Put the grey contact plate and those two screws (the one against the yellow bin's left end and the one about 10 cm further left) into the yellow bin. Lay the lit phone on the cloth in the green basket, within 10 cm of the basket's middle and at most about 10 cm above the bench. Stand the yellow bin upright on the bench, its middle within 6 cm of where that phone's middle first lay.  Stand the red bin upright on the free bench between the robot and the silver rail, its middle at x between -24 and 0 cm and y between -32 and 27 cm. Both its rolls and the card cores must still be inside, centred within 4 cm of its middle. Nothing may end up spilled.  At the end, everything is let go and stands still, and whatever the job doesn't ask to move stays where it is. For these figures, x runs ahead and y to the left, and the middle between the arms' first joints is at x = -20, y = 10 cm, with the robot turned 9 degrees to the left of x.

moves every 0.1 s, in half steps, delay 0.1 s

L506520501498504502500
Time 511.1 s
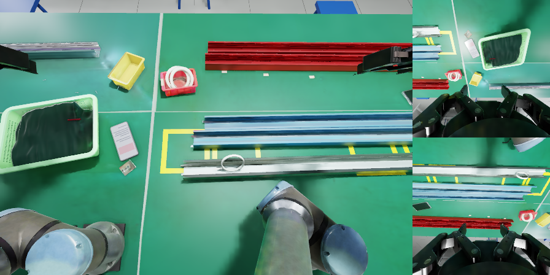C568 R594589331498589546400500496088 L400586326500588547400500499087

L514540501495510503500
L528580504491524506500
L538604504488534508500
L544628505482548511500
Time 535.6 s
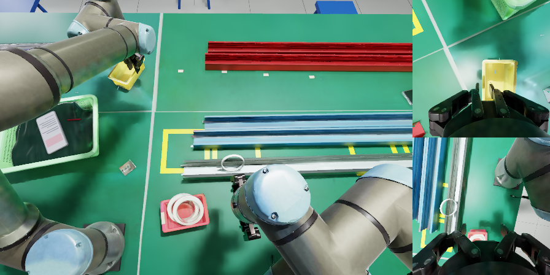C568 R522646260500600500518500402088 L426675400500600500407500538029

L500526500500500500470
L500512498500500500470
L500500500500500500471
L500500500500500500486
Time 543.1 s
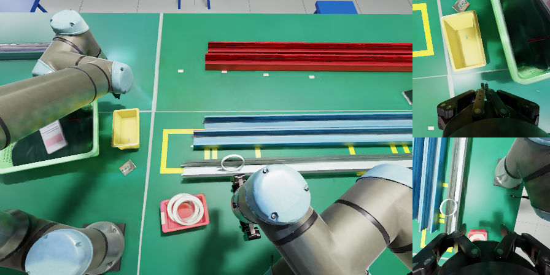C568 R522646260500600500518500402088 L417670361500600500400500502003

L548486391500470500497
L537500420500482502497
L526504442500490502497
L510506471
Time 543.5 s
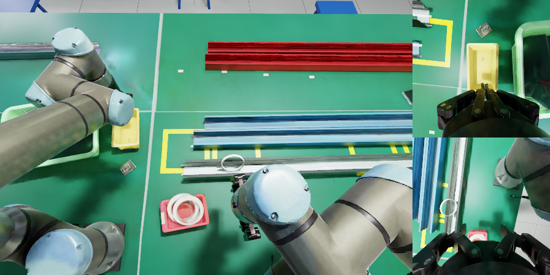C568 R522646260500600500518500402088 L424668345500600500401500488003

L504502489
hold
hold
L500520500
L500540500
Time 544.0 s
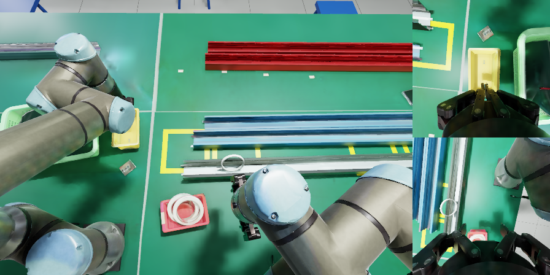C568 R522646260500600500518500402088 L425669343500600500401500487003

L498564498
L498574498
L498562498
L500546500
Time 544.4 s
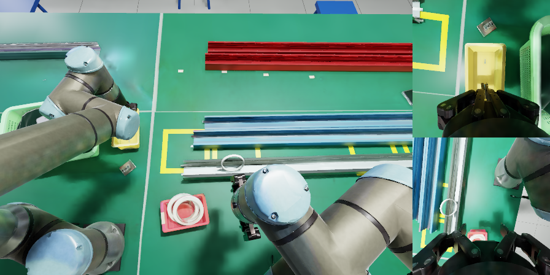C568 R522646260500600500518500402088 L425681343500600500401500487003

L500520500500500500514
L498510500500500500511
L498500498500500500511
hold
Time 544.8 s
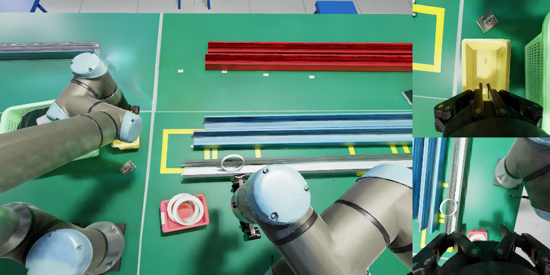C568 R522646260500600500518500402088 L425683343500600500401500487015

hold
hold
hold
L500480500
L500458500
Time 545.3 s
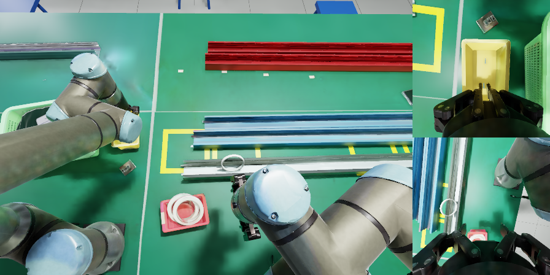C568 R522646260500600500518500402088 L424683343500600500401500487014

L502426490
L502410478500496500500
L508416442500480500518
L510432412500464500518
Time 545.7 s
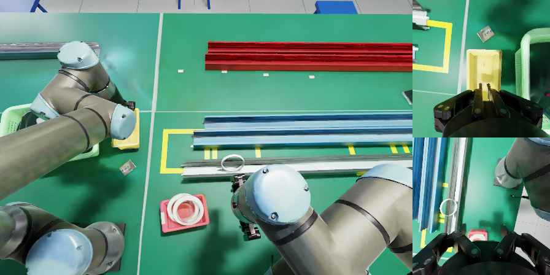C568 R522646260500600500518500402088 L425668339500600499401500483015

L511454394502452500539
L508464398502450500527
L508480398500448500540
L509488394500448498531
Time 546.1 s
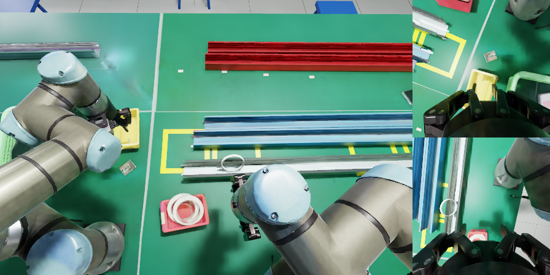C568 R522646260500600500518500402088 L426661319500600500412500453054

L511502394500454498533
L511510394500460500521
L507542426500478500512
L505568454500490500500
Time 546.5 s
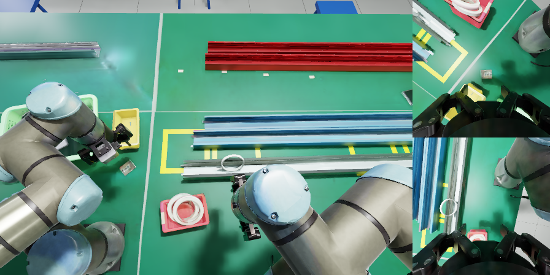C568 R522646260500600500518500402088 L428663300500600500427500432087

L501576484
L502562492
L500534500
L500514500
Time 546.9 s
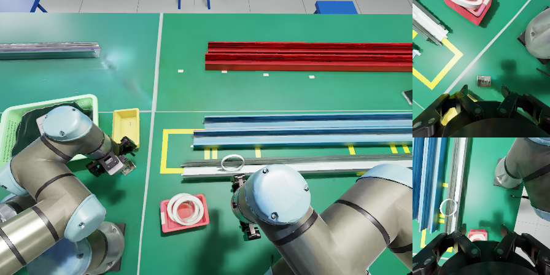C568 R522646260500600500518500402088 L428675298500600500427500432087

hold
hold
L498516500500500500495
L498534500500500500495
L498556498500500500487
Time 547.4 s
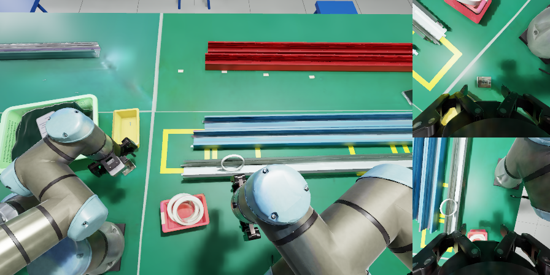C568 R522646260500600500518500402088 L428678298500600500427500432082

L498564498500500500492
L498552498500500500492
L498536500
L500514500500500500460
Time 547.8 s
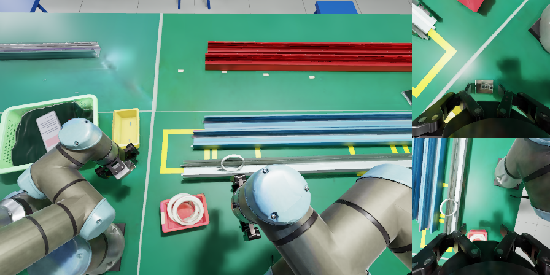C568 R522646260500600500518500402088 L428687298500600500427501432074

L500506500500500502460
L500500500500500500460
L502500502500500500460
L500500502500500500460
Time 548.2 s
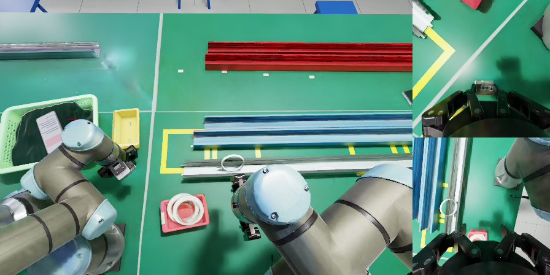C568 R522646260500600500518500402088 L428688298500600500427500432048

L500500500500500500460
L500500500500500500460
L502480500
L500462502
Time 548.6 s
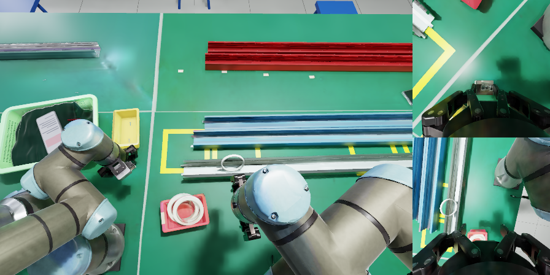C568 R522646260500600500518500402088 L428687298500600500427500432048

L501426515500486500490
L500406522500472500490
L498412553500444500490
L495434575502430500490
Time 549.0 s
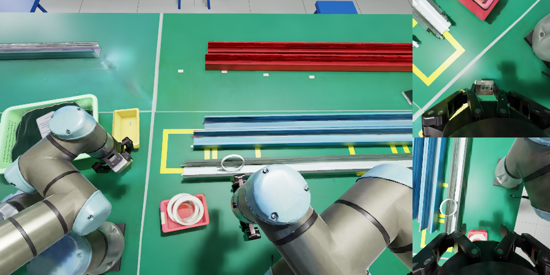C568 R522646260500600500518500402088 L428672302500600500439500421048

L492468598500414500490
L493484607500410500490
L490500610500414500490
L492500611500424500490
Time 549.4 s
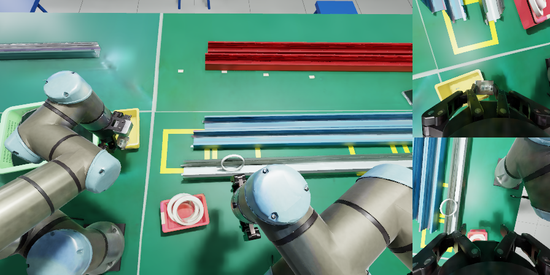C568 R522646260500600500518500402088 L427668321500600500491500400048

L493504586500454500490
L495506564500476500490
L498506528
L499502514
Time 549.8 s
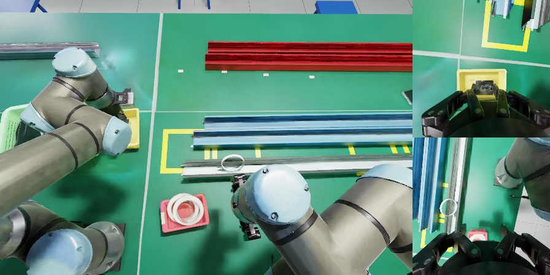C568 R522646260500600500518500402088 L426669334500600500512500401048

hold
hold
L500520500
L498540500
L496566497
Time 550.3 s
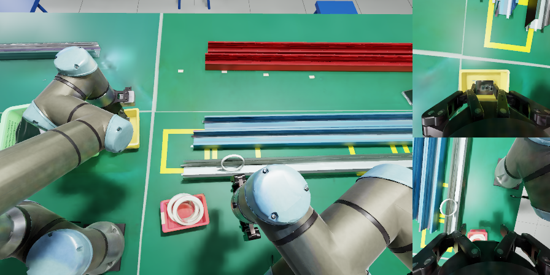C568 R522646260500600500518500402088 L426672334500600500512500401048

L498576498
L498566498
L498546498
L500520500500500500514
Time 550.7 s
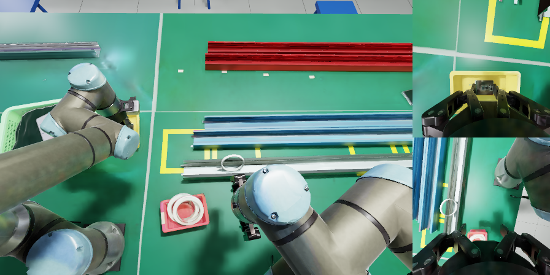C568 R522646260500600500518500402088 L426683334500600500512500401048

L500508498500500500510
L500502500500500500510
L500500500500500500506
L500500500
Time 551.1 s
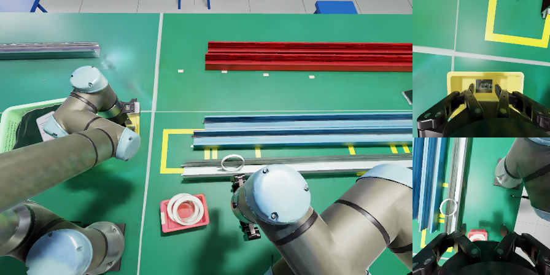C568 R522646260500600500518500402088 L426685334500600500512500401058

hold
hold
L500480500
L500460500
L500420502
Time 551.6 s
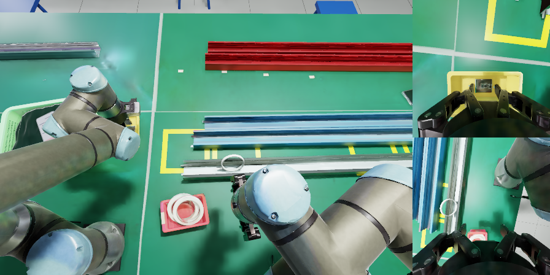C568 R522646260500600500518500402088 L425680334500600500512500401058

L500396500
L491372504500500500512
L484366509500500500512
L472372517500500500525
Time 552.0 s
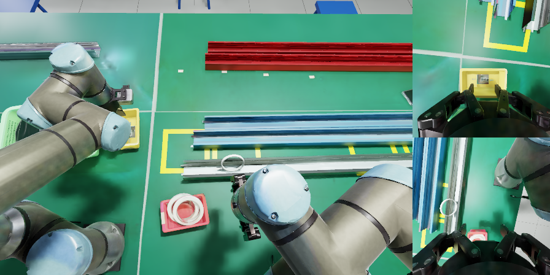C568 R522646260500600500518500402088 L424660334500600499512500401069

L466382518500500500515
L469416514500500500517
L477438512500500498505
L491472506
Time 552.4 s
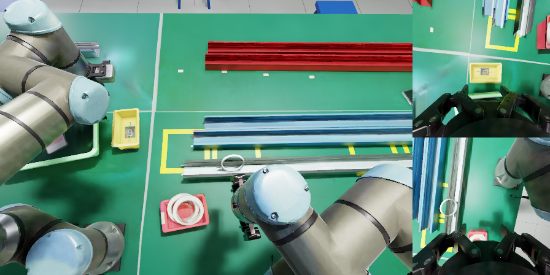C568 R522646260500600500518500402088 L419643337500600500512500401087

L495486503
hold
hold
hold
